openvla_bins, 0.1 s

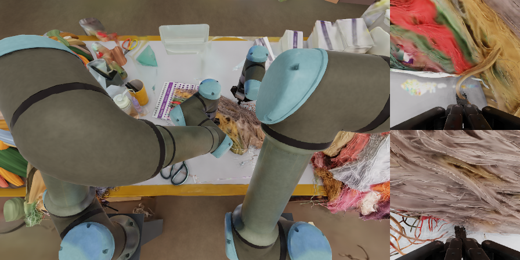R 235 -149 939, 0 42 91, -87 -44 21, 0. L 50 -2 874, 1 43 90, 100 -8 3, 0. Camera 813, 0 -42 -91

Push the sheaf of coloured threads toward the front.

130 138 123 128 134 139 0 122 129 128 128 134 140 1
